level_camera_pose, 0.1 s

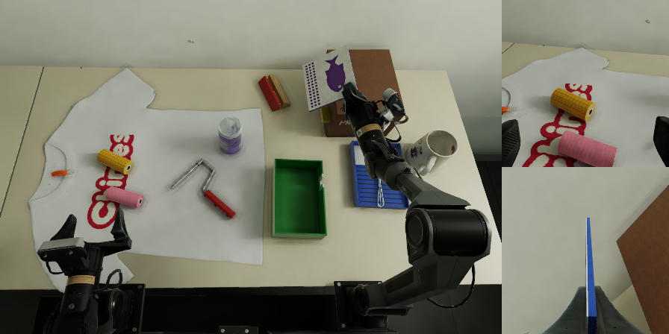R 270 661 500, -16 12 98, 59 81 -1, 5. L -320 697 170, -11 25 96, 99 -6 13, 100. Camera 874, 3 92 39, 100 -3 0
R567665375484512598559581499005 L420674292489525596599494513100

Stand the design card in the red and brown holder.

R560666379481512597574567507000
